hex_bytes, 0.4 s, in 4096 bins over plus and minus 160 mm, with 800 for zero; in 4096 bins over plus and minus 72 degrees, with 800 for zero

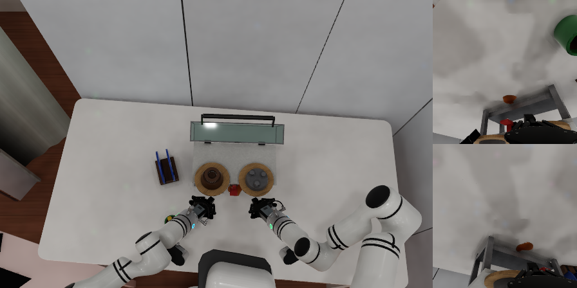R 131 1177 307, -30 76 57, -88 0 -47, 0. L -9 1178 310, 43 71 56, -80 0 61, 0. Camera 1284, 1 92 39, 100 -1 0

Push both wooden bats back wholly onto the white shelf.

7B07C0846800800800FFF7B2848846800800800FF7
